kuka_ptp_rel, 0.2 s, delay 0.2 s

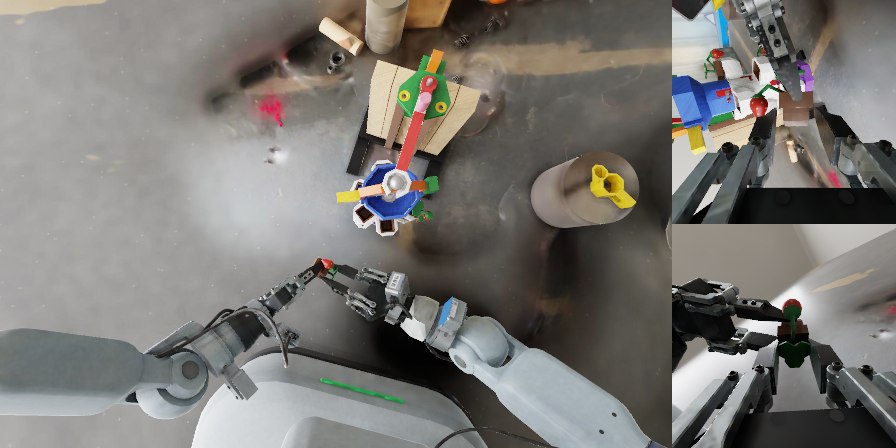R joints -47 50 -52 87 56 25 -26, 238 109 236, 21 98 -8, 86 -22 -47, 28. L joints 15 -20 104 -121 36 42 -30, 240 133 242, 68 -52 -52, -37 38 -85, 35. Camera 289 69 967, 5 7 -100, 23 -97 -5

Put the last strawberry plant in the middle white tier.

R: GRIP(0.0)
L: PTP_REL {A1 -0.08, A2 3.84, A3 1.89, A4 -1.78, A5 2.65, A6 -0.82, A7 -0.75}
L: GRIP(35.8)
